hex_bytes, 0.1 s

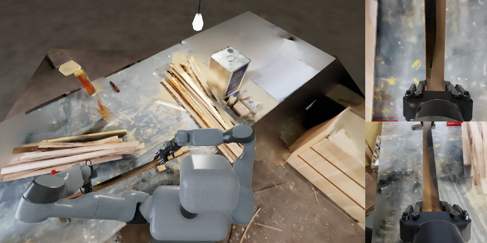R -166 1178 404, -59 76 -27, -42 -1 91, 43. L -547 1176 228, -15 99 -6, 42 1 -91, 43. Camera 1273, 2 85 53, 100 -2 0

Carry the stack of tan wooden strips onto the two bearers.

8027F584A7FE7F67F6FFF7D7814841800800800FFF
